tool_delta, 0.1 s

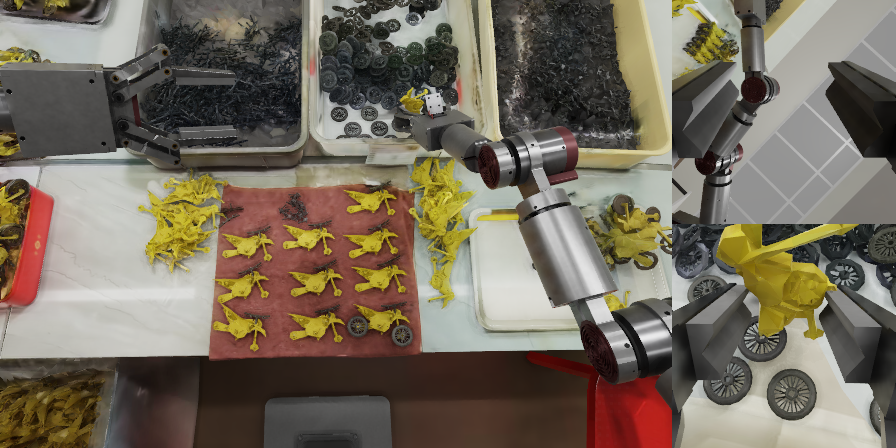R 160 746 488, -15 70 70, 98 -1 22, 40. L -126 412 275, 90 34 25, 8 -72 69, 51. Camera 820, 0 95 31, 100 0 0

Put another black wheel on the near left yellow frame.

R500500500500500500489 L503559426481495482501
